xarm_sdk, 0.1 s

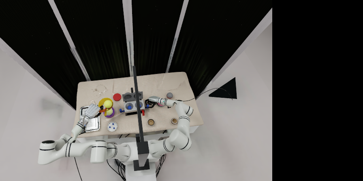R 425 -120 40, -46 70 -55, 83 56 2, 21, tips -15 90 117, -34 110 147, -43 76 115, -55 77 96, -72 81 90. L 328 275 246, 18 -54 -82, 71 -50 49, 17, tips 8 88 115, 30 106 149, 28 82 89, 43 83 79, 60 85 70. Camera -151 24 1340, 51 -3 -86, -9 -100 -2
right.set_servo_cartesian([424.5, -119.5, 40.1, 178.2, -56.8, 125.6])
right.set_gripper_position(166)
right.move_thumb(-14.9, 90.4, 117.0)
right.move_index(-33.6, 110.0, 147.3)
right.move_middle(-42.6, 75.6, 114.7)
right.move_ring(-54.5, 76.8, 96.0)
right.move_little(-72.3, 80.9, 89.6)
left.set_servo_cartesian([328.3, 275.2, 245.9, 148.9, 17.1, 44.7])
left.set_gripper_position(137)
left.move_thumb(8.4, 87.7, 114.5)
left.move_index(30.3, 105.6, 149.1)
left.move_middle(27.8, 81.8, 88.7)
left.move_ring(43.5, 83.0, 78.7)
left.move_little(59.6, 85.3, 69.9)

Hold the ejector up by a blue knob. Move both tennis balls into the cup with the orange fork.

right.set_gripper_position(38)
right.move_thumb(-15.0, 90.3, 117.3)
right.move_index(-33.6, 109.7, 147.1)
left.set_servo_cartesian([332.9, 281.1, 247.1, 147.6, 25.0, 44.2])
left.set_gripper_position(0)
left.move_thumb(8.5, 87.6, 114.9)
left.move_index(30.2, 105.1, 148.9)
